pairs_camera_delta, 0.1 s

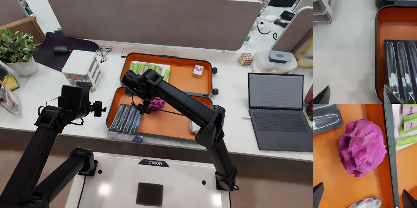R -21 -34 797, 9 6 99, 37 -93 2, 88. L -276 8 751, 5 -13 99, 99 9 -4, 53. Camera 842, 2 -52 -85

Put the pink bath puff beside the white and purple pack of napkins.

R: position x=+1 y=+2 z=+16 rotation rx=+0.6 ry=-0.1 rz=+0.0 | L: position x=+0 y=+0 z=+0 grip=+1
